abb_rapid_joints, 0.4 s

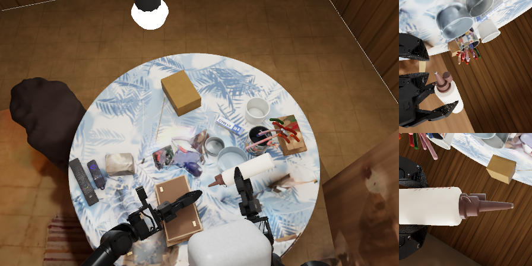R joints 21 -30 38 -124 115 36 9, 414 -114 276, 98 18 10, -17 44 88, 53. L joints 8 54 -29 -115 95 14 -22, 356 40 201, 47 -88 -5, -36 -25 90, 18. Camera 72 58 1348, 42 -3 -91, -6 -100 0
T_ROB_R: MoveAbsJ [21.0,-29.7,37.5,-123.6,115.5,35.6,8.7], vmax, fine, tool0;
T_ROB_R: g_MoveTo 53.1;
T_ROB_L: MoveAbsJ [8.2,53.8,-29.3,-114.9,94.7,13.6,-22.3], vmax, fine, tool0;
T_ROB_L: g_MoveTo 18.2;

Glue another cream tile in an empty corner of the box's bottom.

T_ROB_R: g_MoveTo 13.1;
T_ROB_L: MoveAbsJ [10.1,66.2,-27.9,-118.4,82.4,13.9,-25.5], vmax, fine, tool0;
T_ROB_L: g_MoveTo 0.0;
